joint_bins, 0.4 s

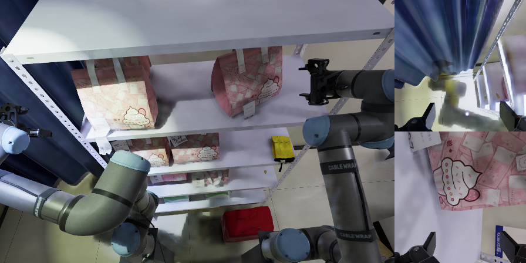R joints -83 -68 -91 -61 106 -95, 475 -330 1562, 70 37 -62, 61 15 78, 88. L joints -16 -82 -90 -88 64 71, 368 714 1367, 47 2 -89, 2 -100 -1, 88. Camera -114 -5 2126, 55 5 -83, 3 -100 -4

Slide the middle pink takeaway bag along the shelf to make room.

129 121 130 132 129 118 255 128 128 128 128 128 128 255
